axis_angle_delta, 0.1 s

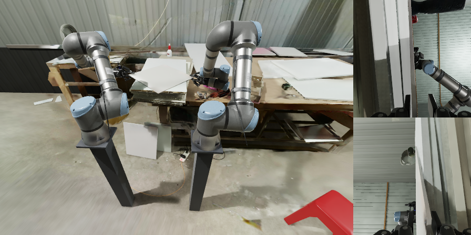R 662 -236 956, 44 90 3, 1 3 -100, 26. L 654 264 974, -4 -100 -3, -5 -2 100, 26. Camera -571 -171 1483, 78 4 -62, 5 -100 0

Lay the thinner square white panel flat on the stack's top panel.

right position: -0.5 -2.1 0.0; gripper: 2.6
left position: -0.4 2.1 -0.1; gripper: 2.6
